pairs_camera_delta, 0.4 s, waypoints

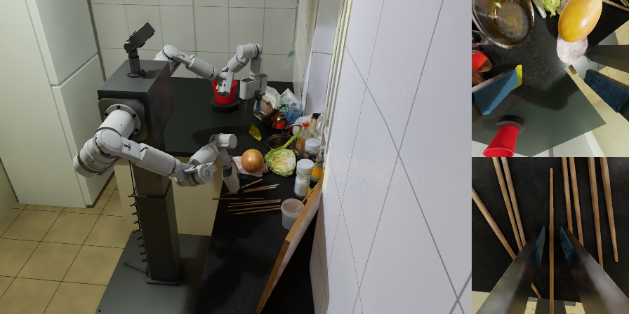R 30 178 1764, 37 77 52, 0 56 -83, 21. L 77 -232 1944, -7 83 55, -72 35 -61, 94. Camera 1165, 0 -83 -56

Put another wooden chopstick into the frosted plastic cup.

R: position x=-1 y=+7 z=+5 rotation rx=-0.1 ry=+0.2 rz=-0.5 grip=-1 | L: position x=+2 y=+0 z=-2
